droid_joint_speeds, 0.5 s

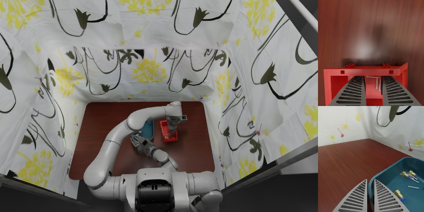R joints -93 -11 -37 -135 -19 -45 18, 402 145 62, 63 62 -46, 73 -68 9, 12. L joints -21 -17 112 -55 -68 67 -32, 465 -143 25, 4 -2 -100, -99 -12 -4, 38. Camera -135 -3 1289, 55 -4 -83, -5 -100 1

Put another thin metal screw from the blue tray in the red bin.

[0.00, 0.00, 0.00, 0.00, 0.00, 0.00, 0.00, 0.93, -0.29, 0.25, -0.07, -0.37, -0.06, 0.09, -0.06, 0.68]
